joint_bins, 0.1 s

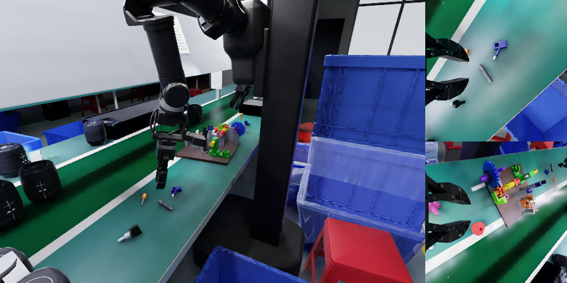R joints 37 -118 47 -123 -37 -27 -11, 145 -310 191, 23 52 -82, 91 -42 -1, 36. L joints 25 106 -58 -119 -43 25 -11, 109 530 103, 17 15 -97, -67 75 -1, 37. Camera -341 1039 533, 40 -83 -38, -90 -43 0

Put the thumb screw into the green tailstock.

128 128 128 128 128 128 128 89 126 127 127 144 140 117 136 93
